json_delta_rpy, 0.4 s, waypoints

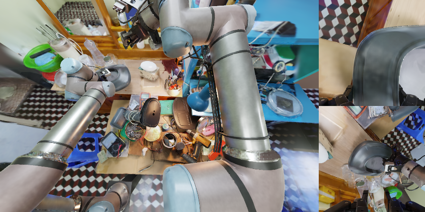R 737 150 515, 27 68 -68, -75 60 30, 30. L 721 404 188, 28 -4 -96, 93 27 26, 74. Camera 305 -13 790, 41 3 -91, 3 -100 -2

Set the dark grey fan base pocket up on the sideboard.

{"right": {"position": {"x": 0.3, "y": -0.1, "z": 0.1}}, "left": {"position": {"x": 16.3, "y": 12.9, "z": -42.0}, "rotation": {"roll": 2.4, "pitch": 4.2, "yaw": -6.3}, "grip": 0.38}}
